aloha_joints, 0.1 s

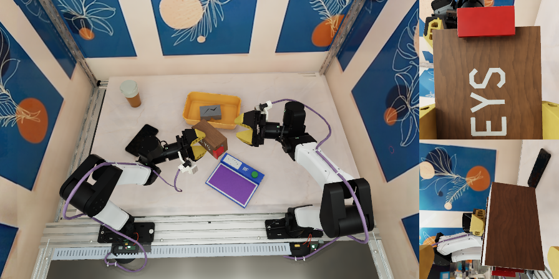R joints 9 73 43 10 -70 66, 286 -111 248, 19 97 -12, 5 -13 -99, 92. L joints -31 89 26 69 44 82, 263 15 203, 26 -96 6, -7 -8 -99, 76. Camera -172 -12 961, 51 0 -86, -2 -100 -2
[-0.544, 1.557, 0.453, 1.197, 0.765, 1.428, 0.81, 0.153, 1.279, 0.745, 0.175, -1.217, 1.148, 0.99]

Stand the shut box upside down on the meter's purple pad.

[-0.541, 1.535, 0.469, 1.255, 0.769, 1.441, 0.70, 0.153, 1.279, 0.745, 0.175, -1.217, 1.148, 1.00]
